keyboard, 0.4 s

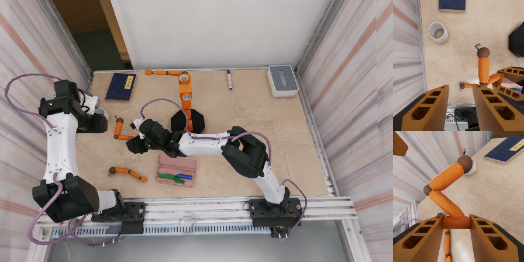R -252 807 417, -79 52 33, 56 38 74, 40. L -370 718 428, -1 94 34, 100 0 2, 39. Camera 939, 0 87 50, 100 0 0

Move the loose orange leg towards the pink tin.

R> a12 f25 w10 i5 q4 l12 x11
